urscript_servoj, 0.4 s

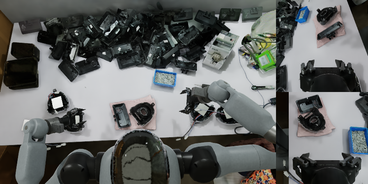R joints -114 -6 59 121 35 -26 -48, 329 -246 151, 12 44 -89, 99 -16 5, 102. L joints 120 -46 -73 -122 2 -16 66, 285 302 122, 38 -57 -73, -88 2 -47, 69. Camera 0 0 1283, 34 -1 -94, -4 -100 -1
servoj([-1.9964, -0.1079, 1.0287, 2.1165, 0.6189, -0.4505, -0.8398]) # right
rq_move(0) # right
servoj([2.0948, -0.8071, -1.2731, -2.1362, 0.0423, -0.2797, 1.1593]) # left
rq_move(83) # left

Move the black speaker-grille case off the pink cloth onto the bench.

servoj([-2.0814, -0.3958, 1.0729, 2.0328, 0.6944, -0.3513, -0.8589]) # right
servoj([2.0535, -0.6634, -1.1603, -2.1967, 0.1545, -0.3495, 1.1317]) # left
rq_move(112) # left
